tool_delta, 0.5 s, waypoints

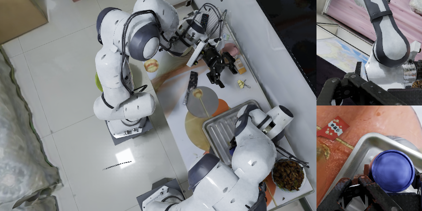R 404 1101 -12, -33 82 -47, -82 0 58, 61. L 302 844 285, 41 -26 -88, -36 84 -41, 84. Camera 1194, 0 98 21, 100 0 0

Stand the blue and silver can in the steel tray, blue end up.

R494501505500500500502 L500500500500500500499
